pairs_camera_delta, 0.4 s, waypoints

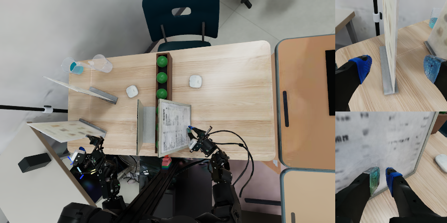R 104 82 770, -62 -63 46, 49 -78 -40, 7. L -401 146 748, -74 -50 45, 51 -85 -12, 66. Camera 850, -22 -5 -97

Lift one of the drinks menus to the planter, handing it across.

R: position x=+4 y=+4 z=-3 rotation rx=-0.1 ry=-0.1 rz=+0.0 grip=+1 | L: position x=+0 y=+0 z=+0 grip=+1
